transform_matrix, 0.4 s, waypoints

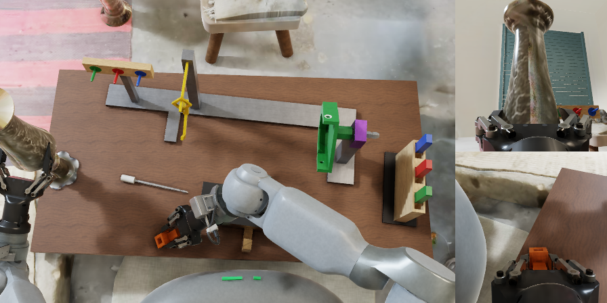R 275 193 155, -27 64 -72, 92 39 1, 28. L 444 463 345, 93 -15 34, -16 -99 0, 88. Camera 135 35 1289, 31 1 -95, 4 -100 0
right matrix: -0.286 0.921 -0.265 0.275 0.665 0.390 0.637 0.193 0.690 0.006 -0.724 0.155; gripper: 0.028
left matrix: -0.339 -0.163 0.927 0.444 0.056 -0.987 -0.153 0.463 0.939 0.000 0.343 0.345; gripper: 0.088

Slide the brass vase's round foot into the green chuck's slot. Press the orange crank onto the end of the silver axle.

right matrix: -0.290 0.917 -0.275 0.274 0.666 0.399 0.630 0.191 0.687 0.000 -0.727 0.165; gripper: 0.000
left matrix: -0.340 -0.161 0.926 0.446 0.060 -0.987 -0.149 0.465 0.938 0.005 0.346 0.355; gripper: 0.046
